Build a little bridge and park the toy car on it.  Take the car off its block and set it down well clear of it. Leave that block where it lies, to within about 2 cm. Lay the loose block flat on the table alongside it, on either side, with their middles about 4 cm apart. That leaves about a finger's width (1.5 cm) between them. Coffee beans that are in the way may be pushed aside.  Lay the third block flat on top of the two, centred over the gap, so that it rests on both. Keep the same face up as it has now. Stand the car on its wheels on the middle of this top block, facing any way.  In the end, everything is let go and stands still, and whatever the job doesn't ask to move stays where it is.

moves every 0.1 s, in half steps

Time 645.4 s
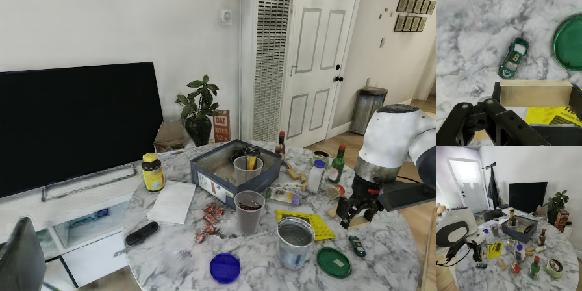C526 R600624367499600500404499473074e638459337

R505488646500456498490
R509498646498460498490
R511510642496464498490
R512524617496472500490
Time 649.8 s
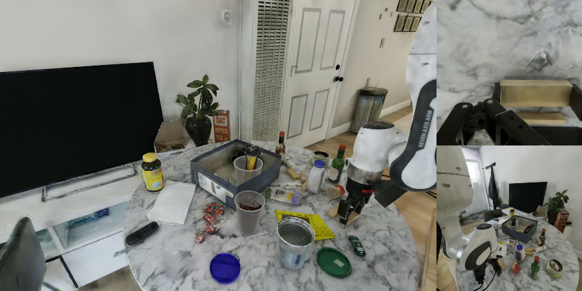C526 R614644389501600499414501450074e632476363

R497510506
R497510506
R496510504
R498508502
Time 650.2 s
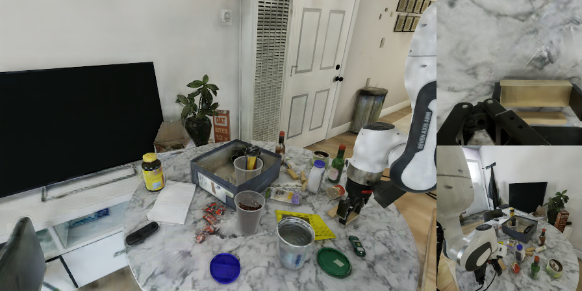C526 R613645389500600500413500450074e631477363

R498506502
hold
hold
hold
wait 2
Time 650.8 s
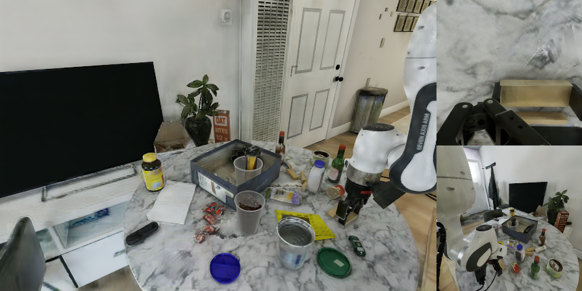C526 R613645390500600500413500450074e631478364

R502500500500500500516
R502498500500500500516
R502498500500500500516
R502498500500500500509
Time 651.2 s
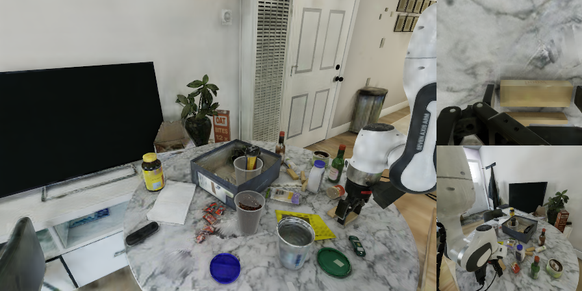C526 R613645390500600500413500450089e631477364

R500486500
R500476500
R500446500
R502416500
R504392500
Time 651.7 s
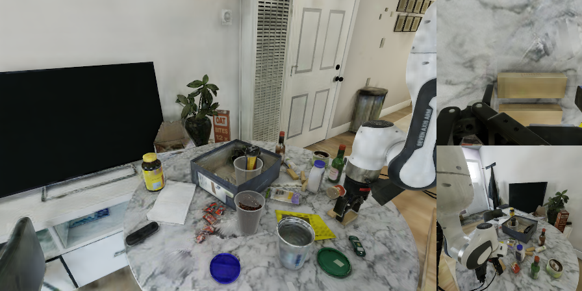C526 R611642391499600500413499451089e635475362

R510378499500502498500
R516378500500502496500
R518382502497504494500
R517388508495504494500
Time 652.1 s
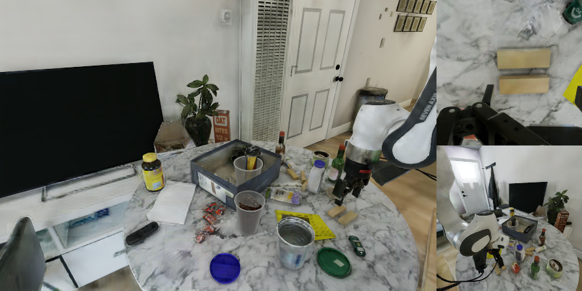C526 R609627394498600499411498454089e645465352

R512392517495504494500
R504390540495508492500
R495386563493510493500
R478392597493514493500
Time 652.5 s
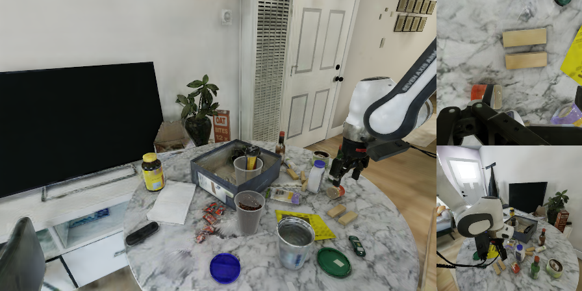C526 R608613402500600498408499460089e647459341

R464398618489516495500
R454426634488520497500
R444454641486524499500
R441496643484524500500
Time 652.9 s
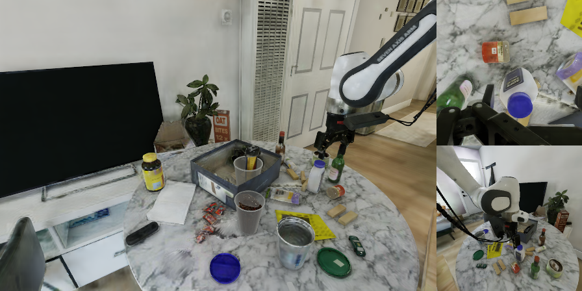C526 R602599422502600497405501469089e647461344

R441530645482524500500
R441554643482522500500
R438564641484520500500
R440562635486518499500
